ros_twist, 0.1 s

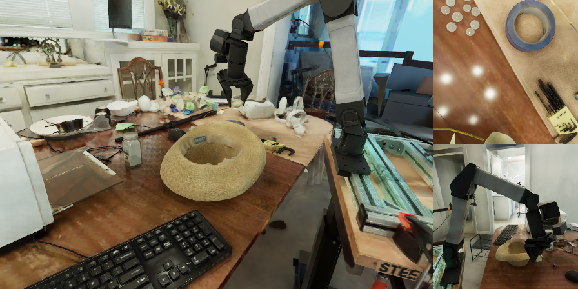R 354 -135 178, 13 -35 -93, -80 -58 11, 46. Camera 169 671 389, 27 -87 -41, -95 -32 5

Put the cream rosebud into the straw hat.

twist: {linear: {x: 0.020, y: 0.096, z: -0.002}, angular: {x: -0.16, y: 0.09, z: 0.11}}
gripper: {position: 0.041}
